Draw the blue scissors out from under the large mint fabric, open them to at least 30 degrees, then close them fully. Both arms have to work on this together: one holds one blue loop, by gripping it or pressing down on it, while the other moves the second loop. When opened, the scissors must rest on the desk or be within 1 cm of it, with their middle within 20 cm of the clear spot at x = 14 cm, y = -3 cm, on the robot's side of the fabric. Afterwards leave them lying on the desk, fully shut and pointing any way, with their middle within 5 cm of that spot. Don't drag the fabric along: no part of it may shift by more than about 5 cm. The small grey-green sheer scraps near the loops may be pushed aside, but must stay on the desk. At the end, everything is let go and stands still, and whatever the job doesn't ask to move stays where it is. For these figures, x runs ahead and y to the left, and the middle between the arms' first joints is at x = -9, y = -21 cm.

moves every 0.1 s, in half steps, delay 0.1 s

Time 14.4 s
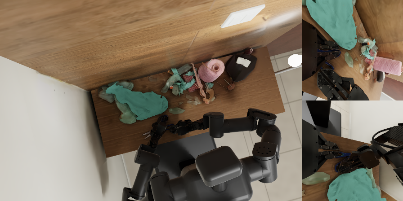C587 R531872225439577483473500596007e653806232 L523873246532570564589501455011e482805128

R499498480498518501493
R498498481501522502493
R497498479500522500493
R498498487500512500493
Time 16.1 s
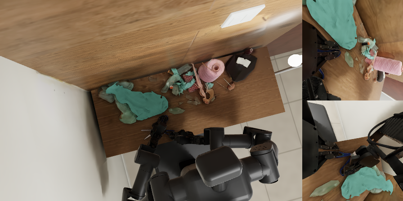C587 R531872217436577501502501600007e652815212 L523873245532571563589500455011e482805128

R505500538502464499493
R503500538504462500493
R500500540504462500493
R498500541503464501493
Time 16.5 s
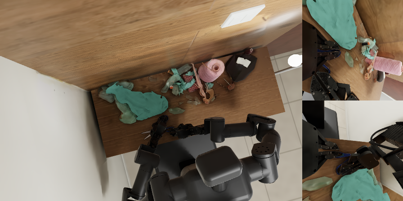C587 R532872223439577482473501596007e653808230 L523873245532571563589501455011e482805128

R496500538503468501493
R496500533502472499493
R495500527502478499493
R494500521503488501493
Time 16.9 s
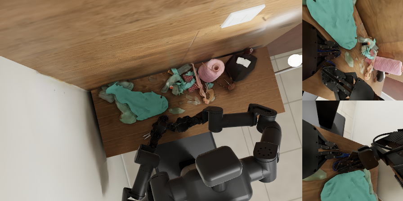C587 R531872228443577470455501589007e651802240 L523873245532571563589500454011e482805128

R494500516503490501493
R494500514502490499493
R494500516502490499493
R494500514501488502493
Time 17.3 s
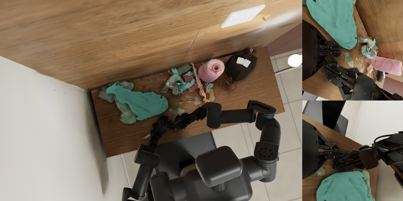C587 R531872230446577466447501585007e649800243 L523873245532571563589500454011e482805128

R494500514501488502493
R495500513502490499493
R496500511502494499493
R495500509
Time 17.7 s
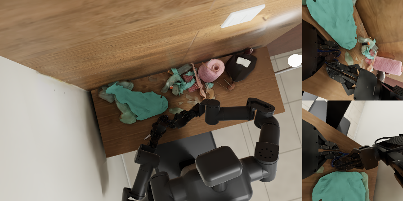C587 R530872231449577461441501581007e647799246 L523873245532571563589501455011e482805128

R496500506
R496500506
R496500506
R496500506
R498500505
R498500505
R498500505
R498500505
R498500505
R498500505
R498498505
R498498505
R500500500501500502514 L498500501499500498514
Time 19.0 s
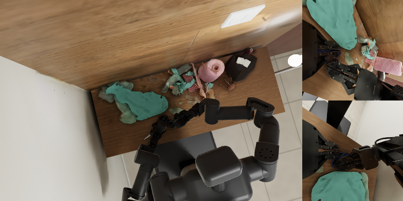C587 R530872231449577461440501580007e646799246 L522873245532571563589501455011e482805128

R503500496501500502507 L495502503499500498507
R505496496 L494500501
R504492500 L496498500
R505484502 L494490501
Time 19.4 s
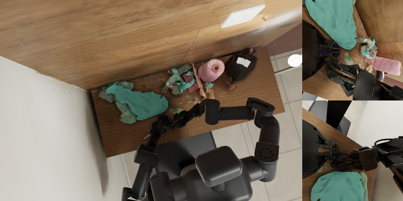C587 R530871231449577462440500580013e647798246 L523872246533570563589499454017e482805128

R506480504 L494486501
R510466506 L488474503501488502500
R513456509 L484464503499478503500
R530446521499500498531 L467446505501470502528
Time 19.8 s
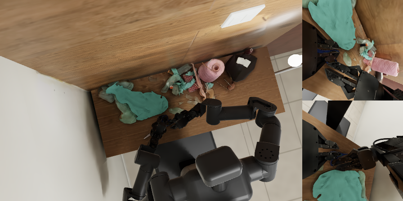C587 R531864232448576461440500580013e650796247 L522867246528571565592499461017e486806126

R544442530499502498531 L449434505501464502528
R550444538501502497538 L434430501502462504536
R552446533501500497523 L434428501502462504523
R533470522501500497514e529484495 L453458500502478504513
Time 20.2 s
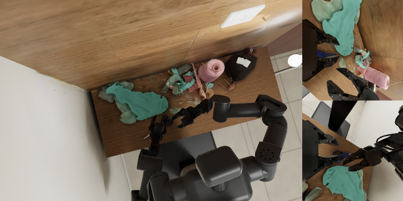C587 R539851238448576462440499580055e655790249 L513854245512571569599499484056e496808124

R515494508499502498505e510500493 L478484504504492503500
R508506494 L485500501
R506506495 L484502499
R508506498 L485502501
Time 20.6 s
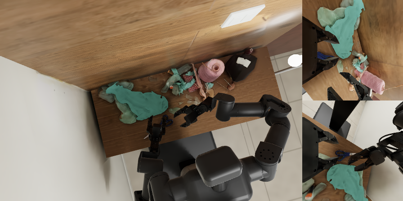C587 R539850239448577462440499580059e658789248 L512852246510570571599499487060e500809124

R508506498 L485502501
R508506498 L489502501
R504504498 L493502499
L496502500
